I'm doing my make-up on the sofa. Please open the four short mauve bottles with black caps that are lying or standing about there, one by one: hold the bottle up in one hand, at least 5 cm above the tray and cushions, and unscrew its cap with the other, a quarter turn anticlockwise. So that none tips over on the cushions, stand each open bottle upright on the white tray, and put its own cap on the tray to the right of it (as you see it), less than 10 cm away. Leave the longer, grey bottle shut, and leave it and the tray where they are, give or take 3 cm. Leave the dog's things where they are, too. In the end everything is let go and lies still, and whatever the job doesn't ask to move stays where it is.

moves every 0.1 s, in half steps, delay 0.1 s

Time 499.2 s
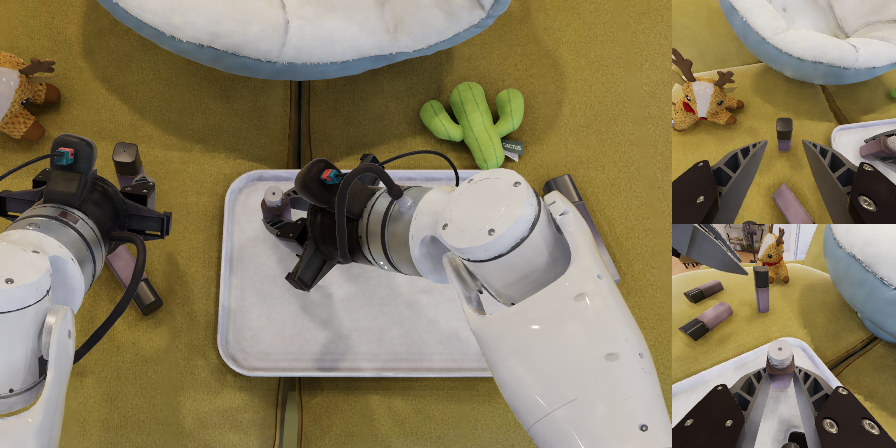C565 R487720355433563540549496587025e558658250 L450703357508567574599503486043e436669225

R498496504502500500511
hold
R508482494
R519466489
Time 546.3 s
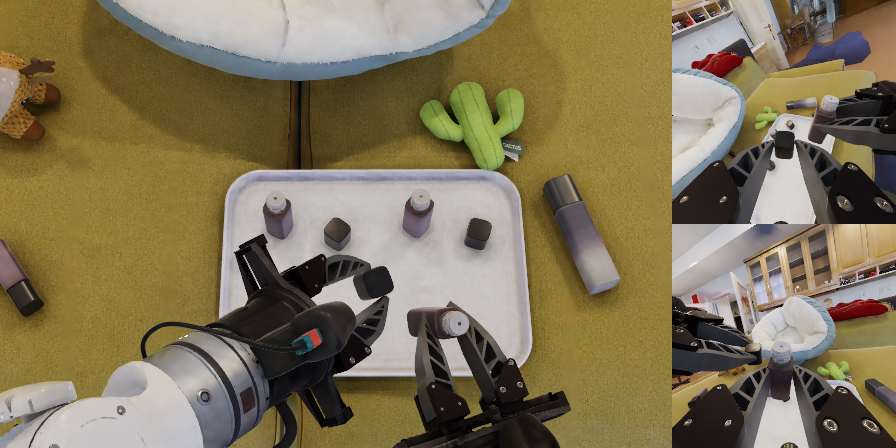C565 R523684314467491594592520535024e561649177 L510679320562550560545540420025e391646245

R538474464 L520558459489486485490
R519488479 L505564484489488487490
R504496492e494494492 L489562517491486485490
R500498500e492502496 L476570529491484485490
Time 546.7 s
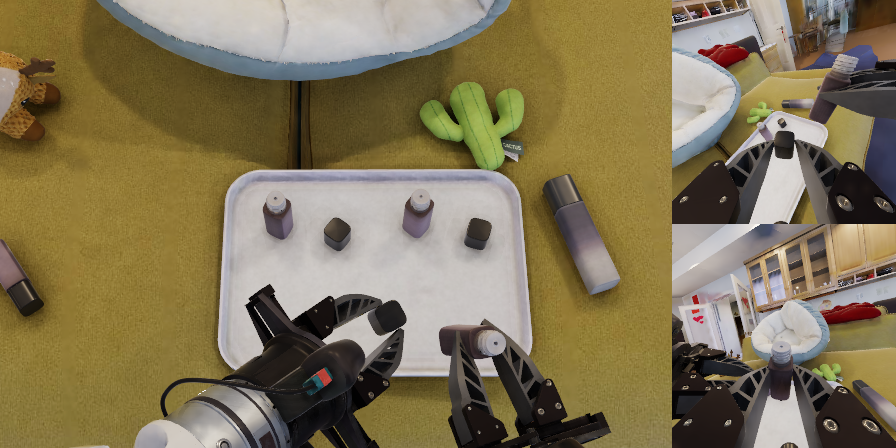C565 R528680309467491594592520535024e564644172 L511691317561547564558528424025e394653238

R500500500 L476568529491484485490
L476570531491484485490
L478566531491484485490
L478568529491484487490
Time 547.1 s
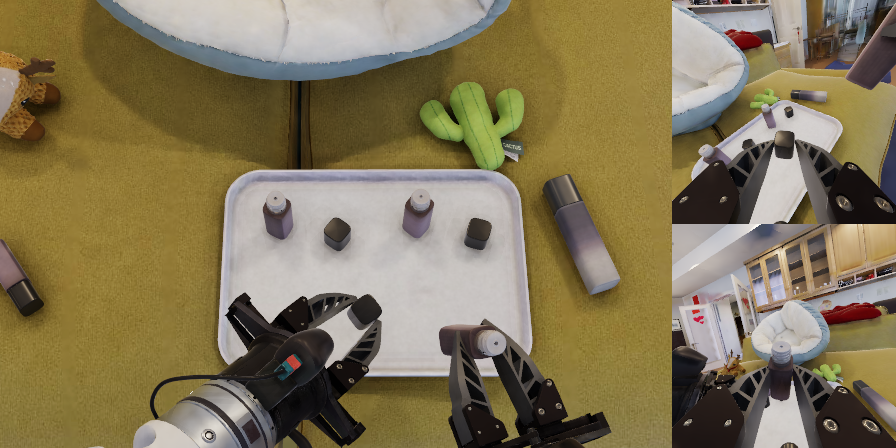C565 R528680309467491594592520535024e563644172 L507704323559544568569517429025e396656233

L480570527491484485490e529526476
L483566523491484485490e531526476
L487562513493488490490
L493556510494492494490
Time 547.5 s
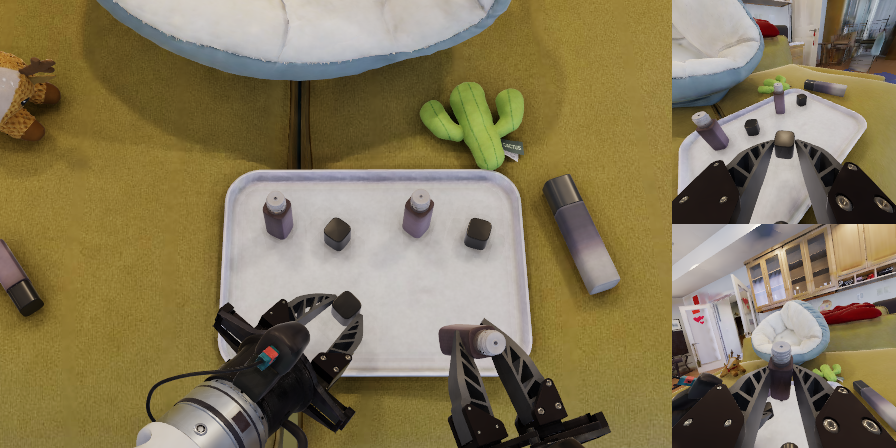C565 R528680309467491594592520535024e563644172 L504716328557542571576506436025e401660230

L496544506496496498490
L498530502
L502512500500498500514
L502504498500500500513
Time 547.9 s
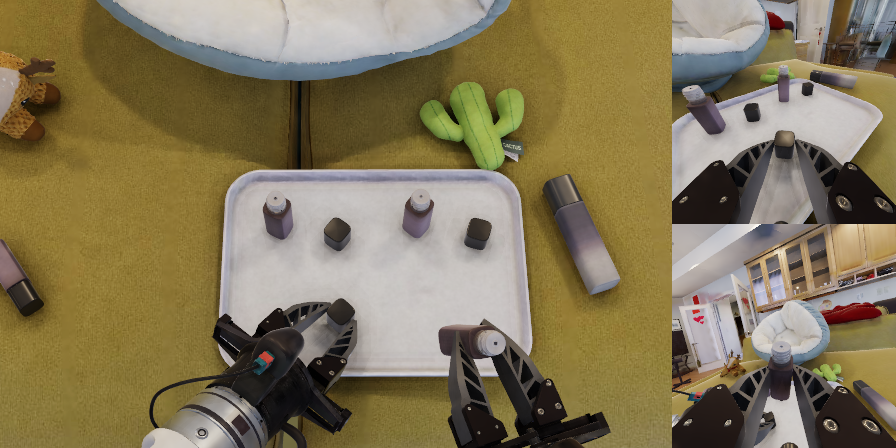C565 R528680309467491594592520535024e563644172 L503722329555542572578504437027e404661230

L504500498500500498510
hold
L491486487
L481468477
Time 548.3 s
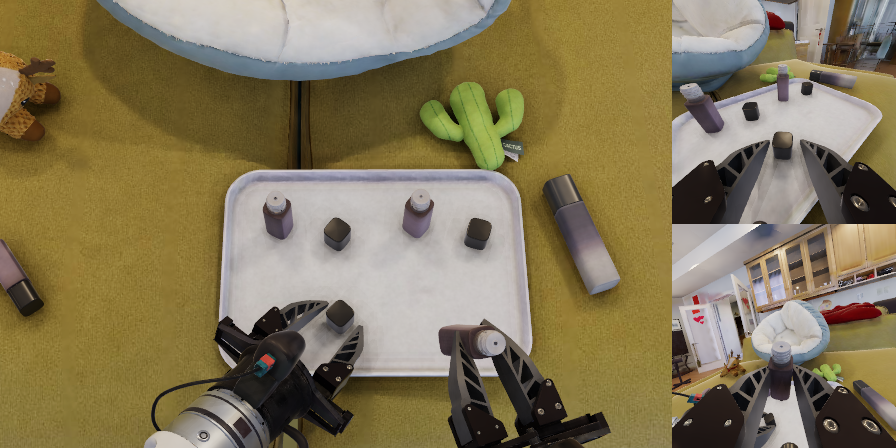C565 R528680309467491594592520535024e563644172 L503721328556542572578504437037e402660229

L472460472500502504500
L468460472502506508500
R479516513496500498490 L467464480503512516500
R456532525492500494490 L465474486503516522500e458472500
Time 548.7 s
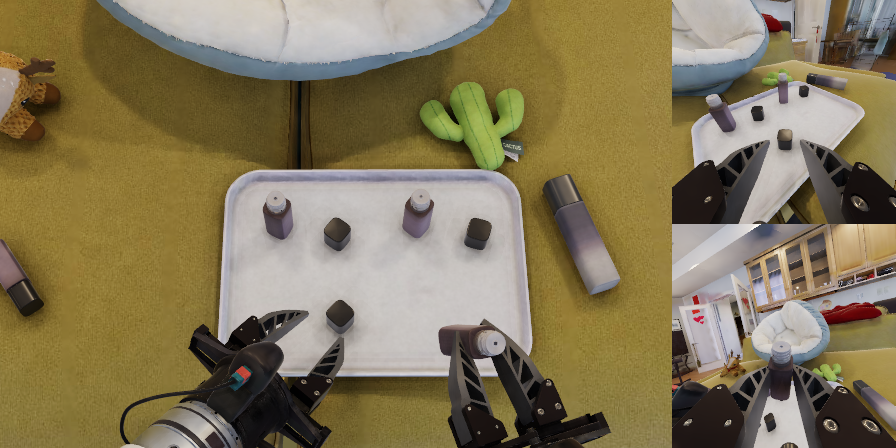C565 R527682310467493594592520534024e562645173 L497715322556546569575509434037e395657227

R458526526496498494490 L476476495505514518500e472480502
R458524526494498492490 L476480501505512516506
R454534529491498487490 L474484498503514518506
R444532533491498487490 L468482500505514520500
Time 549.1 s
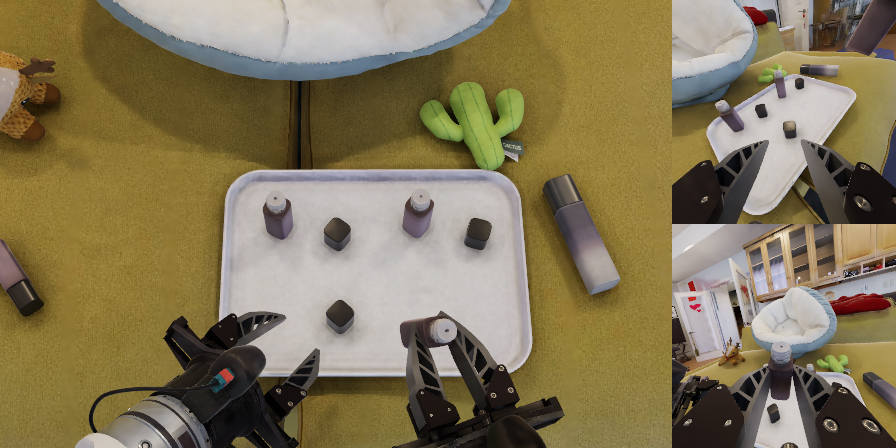C565 R519688314466500594593516534024e559649175 L492712320556552565567518428041e389653227

R467516522496500494490 L482486501503508512500
R465516522496500494490 L482490503503508512500
R456532527491498489490 L476494501503514518500
R442534535489498489490 L466490504505516522500
